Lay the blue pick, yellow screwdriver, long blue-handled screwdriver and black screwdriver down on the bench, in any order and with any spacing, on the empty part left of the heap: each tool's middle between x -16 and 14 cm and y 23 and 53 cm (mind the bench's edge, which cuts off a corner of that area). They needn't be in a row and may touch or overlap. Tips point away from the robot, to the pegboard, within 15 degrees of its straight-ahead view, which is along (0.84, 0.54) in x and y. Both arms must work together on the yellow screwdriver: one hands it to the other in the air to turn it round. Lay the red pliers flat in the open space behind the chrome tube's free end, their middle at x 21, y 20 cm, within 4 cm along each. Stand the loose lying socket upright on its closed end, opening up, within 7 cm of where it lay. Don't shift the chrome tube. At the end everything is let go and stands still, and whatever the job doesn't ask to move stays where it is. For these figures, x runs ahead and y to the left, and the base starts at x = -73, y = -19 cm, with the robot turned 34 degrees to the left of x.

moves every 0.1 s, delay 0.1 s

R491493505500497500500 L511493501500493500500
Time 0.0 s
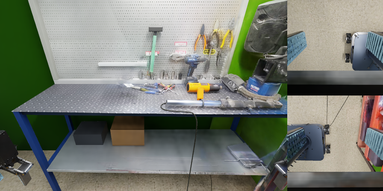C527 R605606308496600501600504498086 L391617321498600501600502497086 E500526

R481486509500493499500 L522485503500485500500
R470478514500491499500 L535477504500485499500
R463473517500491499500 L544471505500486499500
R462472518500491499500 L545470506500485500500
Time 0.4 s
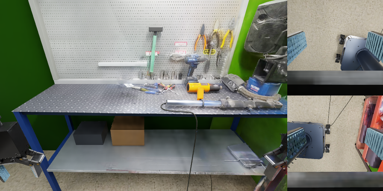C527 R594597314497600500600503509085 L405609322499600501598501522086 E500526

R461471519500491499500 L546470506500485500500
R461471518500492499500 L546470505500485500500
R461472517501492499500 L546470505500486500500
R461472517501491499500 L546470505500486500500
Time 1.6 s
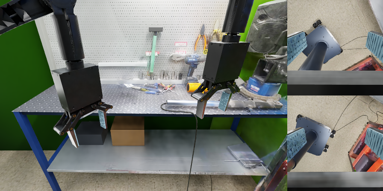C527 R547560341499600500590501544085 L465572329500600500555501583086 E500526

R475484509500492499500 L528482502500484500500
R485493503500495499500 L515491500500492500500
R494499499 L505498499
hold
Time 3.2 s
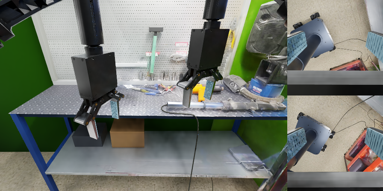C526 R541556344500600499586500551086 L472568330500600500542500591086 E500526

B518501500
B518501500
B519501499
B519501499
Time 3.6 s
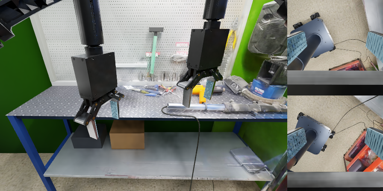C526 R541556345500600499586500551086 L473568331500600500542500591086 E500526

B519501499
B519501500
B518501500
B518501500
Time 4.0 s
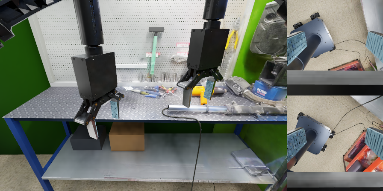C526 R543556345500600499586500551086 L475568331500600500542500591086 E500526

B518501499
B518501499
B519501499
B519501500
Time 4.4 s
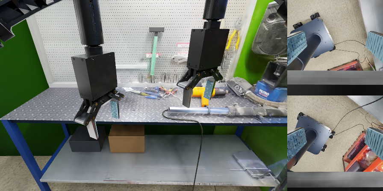C526 R541555344500600499586500550086 L473567330500600500543500590086 E500526

B519501500
B519501500
B518501500
B518501499
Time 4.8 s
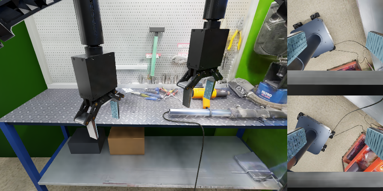C526 R540554344500600499586500552086 L472566330500600500542500591086 E500526

B518501499
B518502499
B519502499
B519502500
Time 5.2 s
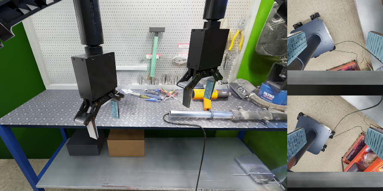C526 R544558342500600499586500551086 L476570328500600500543500591086 E500526

B519501500
B519501500
B518501499
B518501499
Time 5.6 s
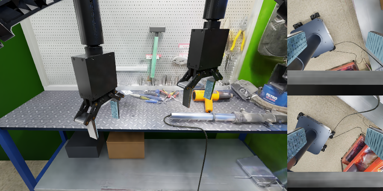C527 R540555344500600499586500551086 L472567330500600500543500591086 E500526

B518501499
B518501500
B519501500
B519501499
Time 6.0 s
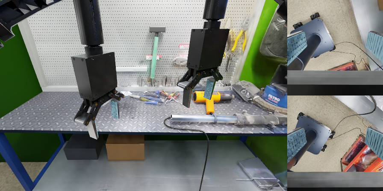C527 R540556344500600499585500552086 L472568329500600500541500591086 E500526

B519501499
B519501499
B518501500
B518501500
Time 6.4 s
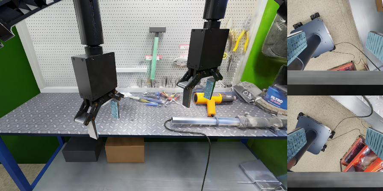C527 R542557344500600499586500551086 L473569330500600500543500591086 E500526

B518501499
B518501499
B519501499
B519501500
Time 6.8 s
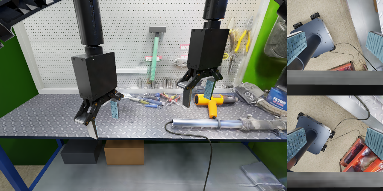C526 R541555343500600499586500551086 L473567329500600500543500590086 E500526

B519501500
B519502499
B518502499
B518502499
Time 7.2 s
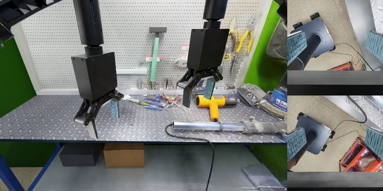C526 R538555346500600499585500552086 L470567331500600500542500591086 E500526

B518501500
B518501500
B519501499
B519501499
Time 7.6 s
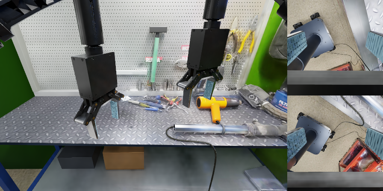C526 R541556341500600499586500550086 L473568328500600500543500590086 E500526

B519501499
B519501500
B518501500
B518501500
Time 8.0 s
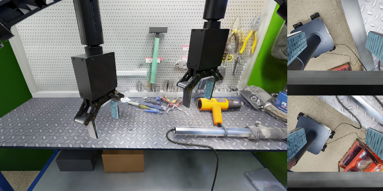C526 R540554344500600499586500551086 L472566331500600500543500590086 E500526

B518501499
B518501499
B519501499
B519501500
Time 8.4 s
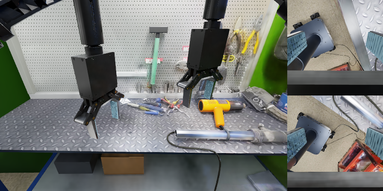C526 R541553345500600499585500553086 L473565330500600500541500591086 E500526

B519501500
B519501499
B518501499
B518501499
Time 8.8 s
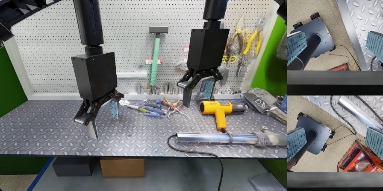C526 R542556345500600499586500551086 L474568331500600500543500590086 E500526

B518501499
B518501500
B519502500
B519502499
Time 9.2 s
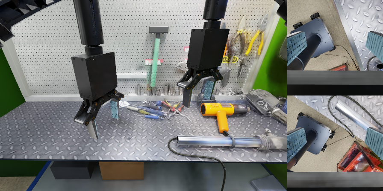C526 R540555345500600499586500552086 L472567331500600500542500591086 E500526

B519502499
B519501500
B518501500
B518501499
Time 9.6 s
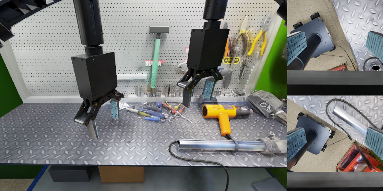C526 R541557346500600499586500552086 L474569331500600500542500591086 E500526

B518501499
B518501500
B519501500
B519501499
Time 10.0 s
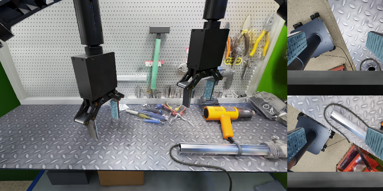C526 R539553344500600499586500551086 L471565330500600500543500590086 E500526

B519501499
B519501499
B518501499
B518501500
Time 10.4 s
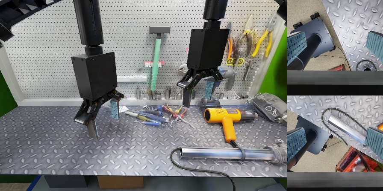C526 R540557344500600499586500551086 L472569330500600500542500591086 E500526

B518501500
B518501499
B519501499
B519501499
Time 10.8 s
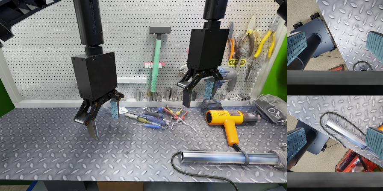C527 R540559346500600499586500551086 L471571332500600500542500591086 E500526

B519501500
B519501500
B518501499
B518501499
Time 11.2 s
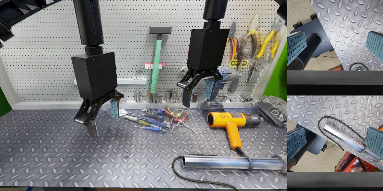C526 R541555343500600499586500551086 L473567329500600500543500590086 E500526

B518501500
B518501500
B519501499
B519501499
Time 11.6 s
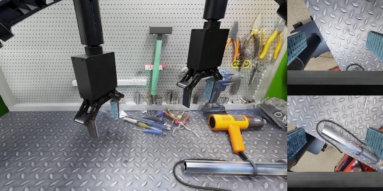C526 R541555345500600499586500551086 L473567331500600500543500590086 E500526

B519501499
B519501500
B518501500
B518501499
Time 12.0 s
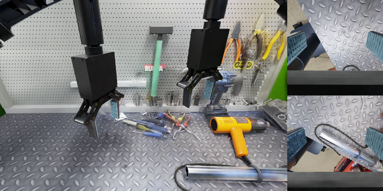C526 R540554344500600499585500552086 L472566329500600500542500591086 E500526

B518501499
B518501500
B519501500
B519501499
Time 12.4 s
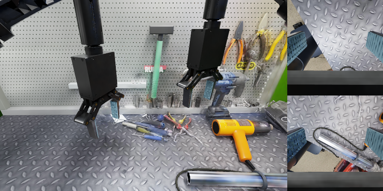C527 R541555344500600499586500552086 L473567329500600500542500591086 E500526

B519501499
B519501499
B518501500
B518501499
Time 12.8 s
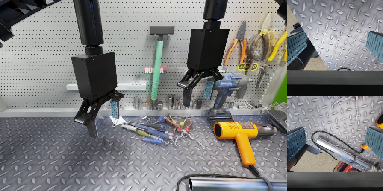C526 R541551343500600499586500551086 L473563329500600500543500591086 E500526

B518501499
B518501499
B519501500
B519501500
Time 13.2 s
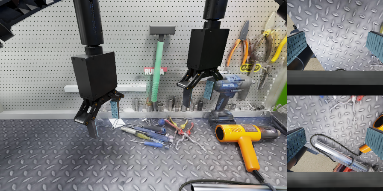C526 R544554346500600499586500551086 L476566332500600500542500591086 E500526

B519501499
B518501499
B518501499
B518501500
